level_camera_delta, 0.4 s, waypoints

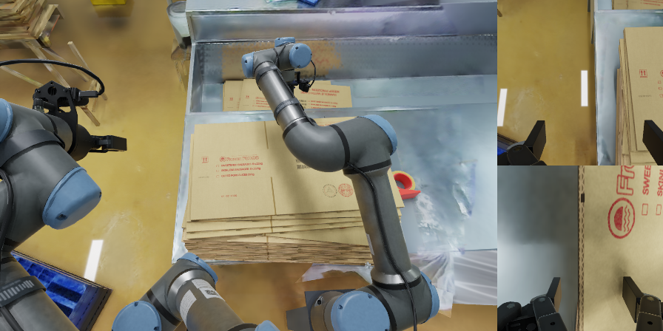R 144 875 690, 5 82 -58, 7 -58 -81, 59. L -340 529 348, -3 88 47, 100 0 5, 87. Camera 1047, 0 87 50, 100 0 0

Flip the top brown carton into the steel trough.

R500498495500500500488
